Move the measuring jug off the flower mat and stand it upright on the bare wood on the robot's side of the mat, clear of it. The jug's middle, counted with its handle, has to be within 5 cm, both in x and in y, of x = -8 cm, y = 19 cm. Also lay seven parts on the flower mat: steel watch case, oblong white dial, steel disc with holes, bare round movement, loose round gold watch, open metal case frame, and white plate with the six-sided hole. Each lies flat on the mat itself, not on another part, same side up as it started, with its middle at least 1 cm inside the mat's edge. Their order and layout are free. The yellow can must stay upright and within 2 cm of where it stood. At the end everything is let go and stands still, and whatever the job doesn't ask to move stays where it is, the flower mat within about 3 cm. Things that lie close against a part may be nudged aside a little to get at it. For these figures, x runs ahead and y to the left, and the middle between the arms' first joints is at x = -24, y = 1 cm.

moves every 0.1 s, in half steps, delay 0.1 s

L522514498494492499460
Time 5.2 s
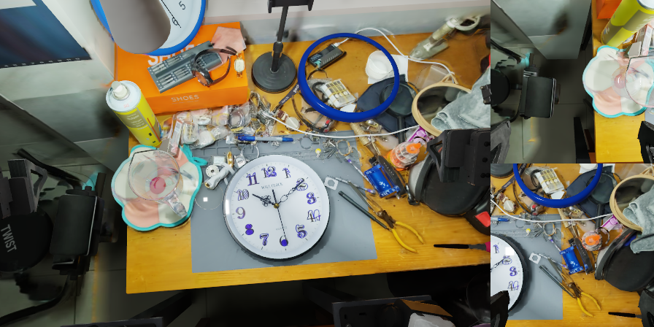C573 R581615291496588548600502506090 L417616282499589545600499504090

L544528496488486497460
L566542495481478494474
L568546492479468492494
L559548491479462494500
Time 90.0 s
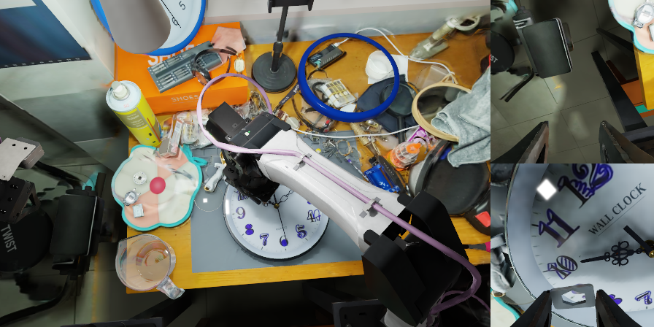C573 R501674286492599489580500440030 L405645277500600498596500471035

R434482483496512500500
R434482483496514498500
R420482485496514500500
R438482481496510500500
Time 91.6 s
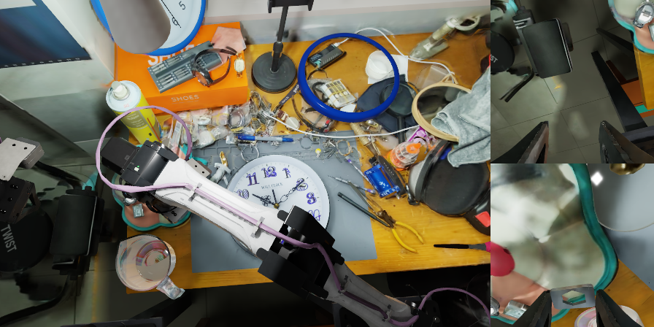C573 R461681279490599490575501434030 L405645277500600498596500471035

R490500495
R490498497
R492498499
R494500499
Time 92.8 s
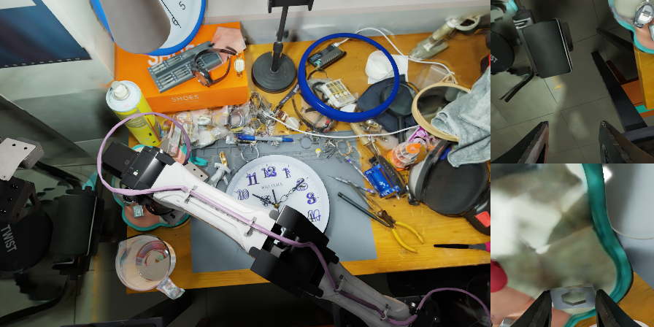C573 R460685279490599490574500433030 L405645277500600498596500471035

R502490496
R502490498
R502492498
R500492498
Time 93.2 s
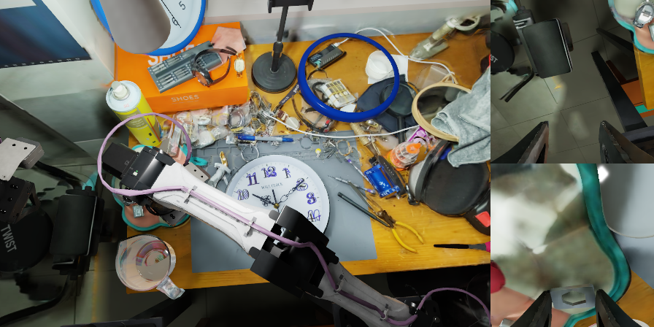C573 R460685279491599490573500432030 L405645277500600498596500471035

R498492500
R498492500
R496492500
R496492502
R496492502
R496492502
R498496500
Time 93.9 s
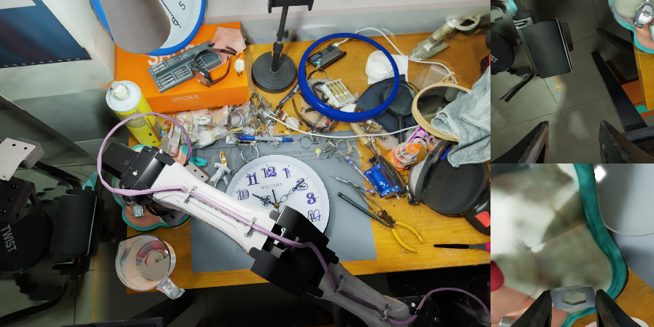C573 R460685279491599489573499432030 L405645277500600498596500471035

hold
R500502500
R500508500
R500512500
R500518500
R500514500
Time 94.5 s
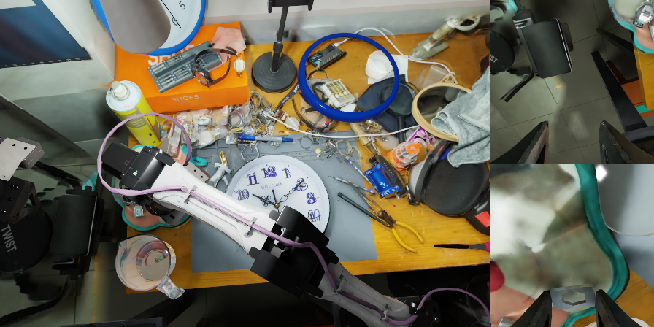C573 R460685279491599489573499432030 L405645277500600498596500471035

R498510502
R498506502500500502514
R498504502500500500507
R498504502
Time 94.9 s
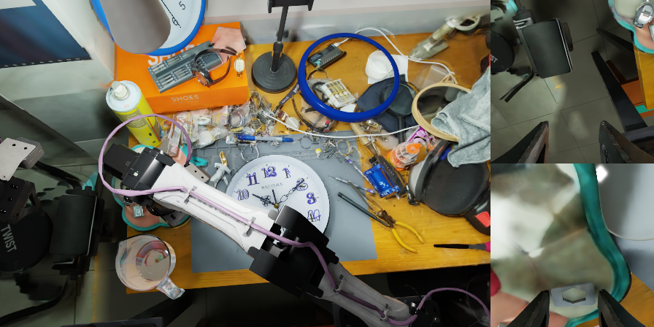C573 R460686278491599489573499432036 L405645277500600498596500471035

R498504502
R500506500
R502508500
R502508500
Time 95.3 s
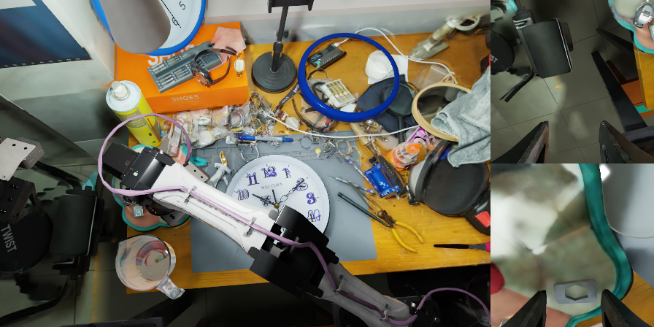C573 R460686279490599489573500432037 L405645277500600498596500471035

R502494500
R504478502
R504458502
R508448501
R522440498501494494508
R536440493503490490508
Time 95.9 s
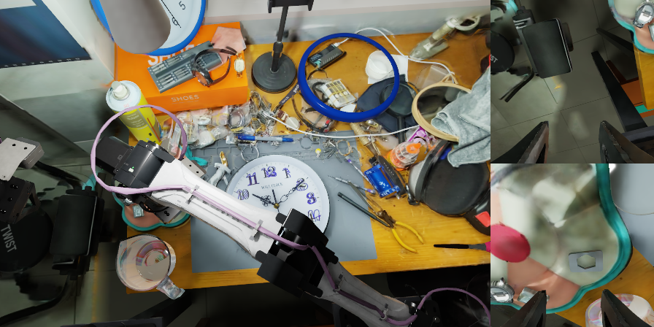C573 R458677280486599492573505432038 L405645277500600498596500471035

R566462500507482485505
R586466515513476487500
R576464524517478493500
R566460541524476504500
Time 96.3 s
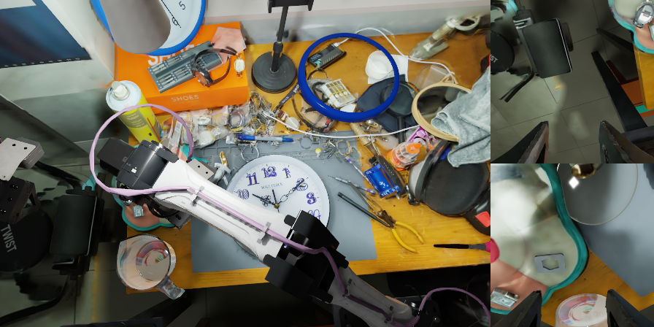C573 R468674277497599490579496438044 L405645277500600498596500471035

R565470553527476508500
R582482549526474504500
R554484546523480506500
R552482546525478506500
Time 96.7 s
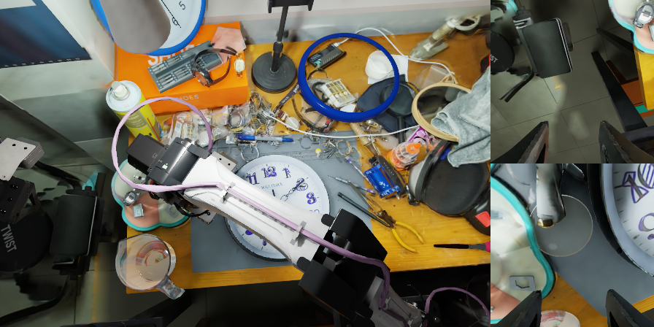C573 R480672280499600496585499447044 L405645277500600498596500471035

R556484546525476506500
R580486542526474502500
R560480541522480504500
R556478544524478504500
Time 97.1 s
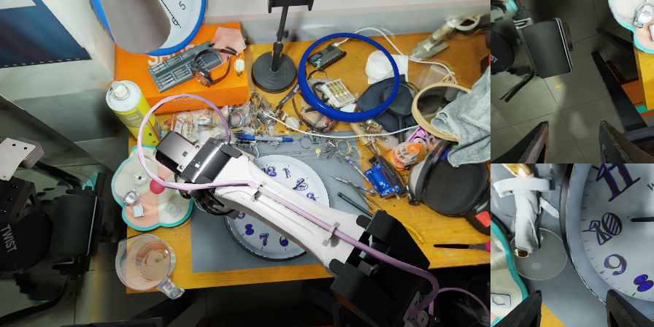C573 R491672283499600502590502455044 L405645277500600498596500471035

R560482543526476504500
R582490539526474500500
R563486537522480500500
R560482543524478502500
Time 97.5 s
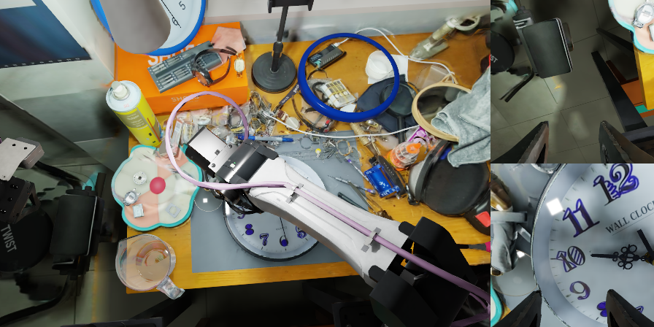C573 R502672285499600509593504465044 L405645277500600498596500471035

R562486543524476502500
R582490539526474500500
R563486537522480500500
R559484539524478500500
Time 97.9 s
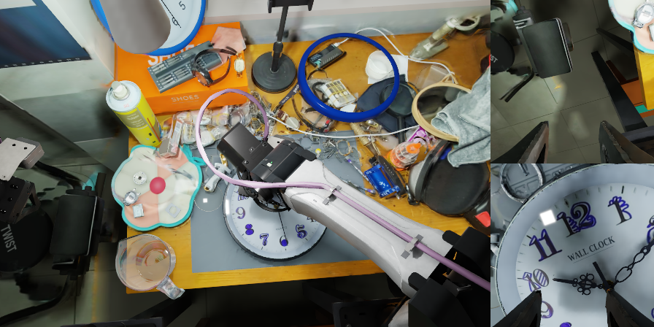C573 R513671289499599515596505474044 L405645277500600498596500471035

R562486541526474500500
R581490537526472498500
R565488535522478498500
R559484539524476498500
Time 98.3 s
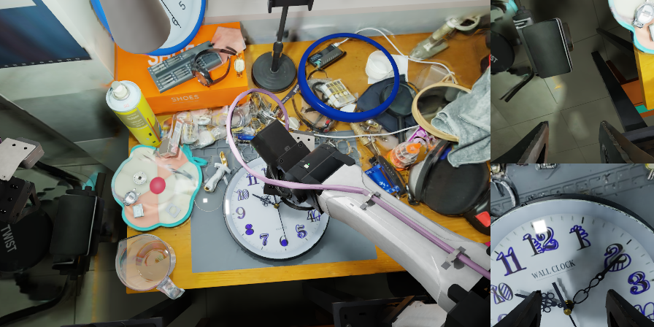C573 R525671291497598521598506484044 L405645277500600498596500471035

R563488539526474498500
R579490536526472498500
R563488533524478498500
R555486536524476500500
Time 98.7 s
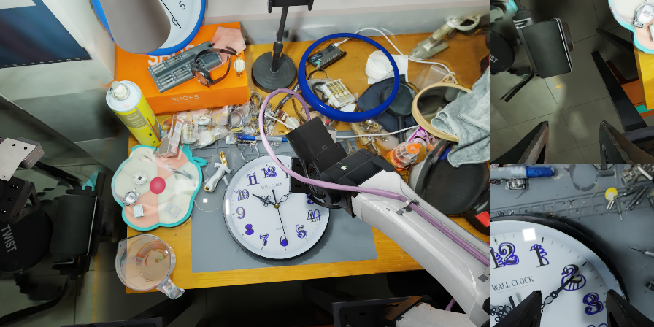C573 R536671295497596527600505493044 L405645277500600498596500471035

R557488537524472500500
R575490536526470500500
R557488531522476500500
R551490534524472500500
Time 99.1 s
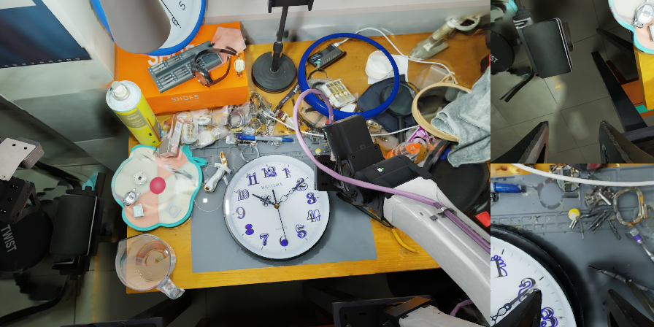C573 R548671298496594533600504502044 L405645277500600498596500471035

R553494540526468500500
R565498539526468500500
R549492534524474500500
R523498538524476500500
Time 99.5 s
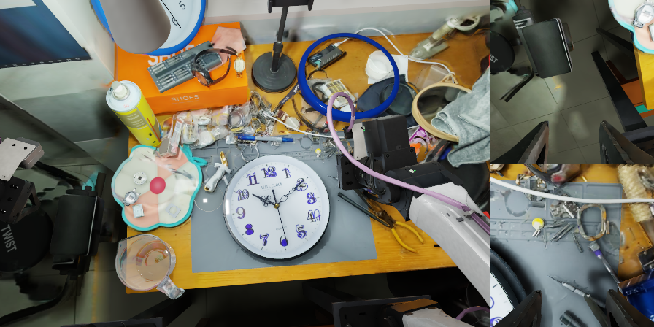C573 R559673301493592538599502512044 L405645277500600498596500471035

R511506539522480500500
R513516537518484502500
R517520535514488501500
R508520529512492501500
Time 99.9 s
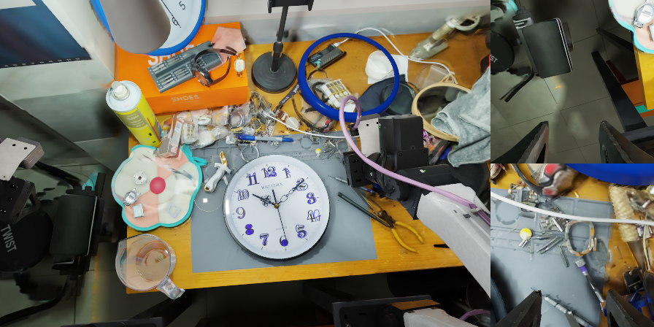C573 R562674304490590543598501520044 L405645277500600498596500471035

R500516526510492501500
R498516524510496503500
R500516522508496503500
R502516520508498503500
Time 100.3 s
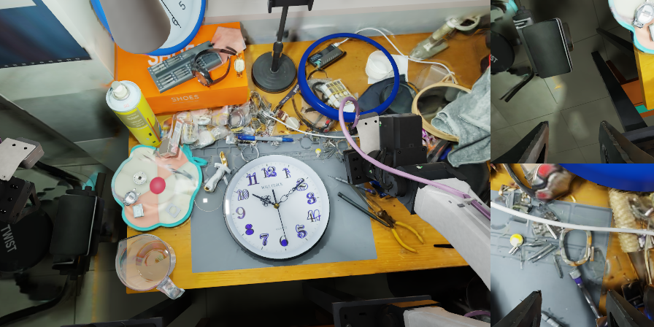C573 R562678307489589543597500523044 L405645277500600498596500471035

R502516520508498503500
R501512518508500501500
R501508514508500501500
R503504512508500501500
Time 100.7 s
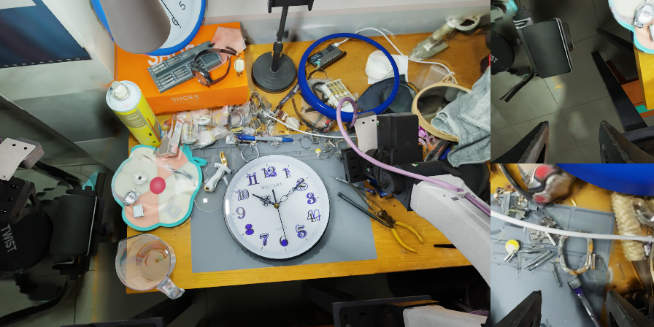C573 R562680308489589544597501523044 L405645277500600498596500471035

R503502510506500501500
R503502508506500501500
R503502508
R502502506
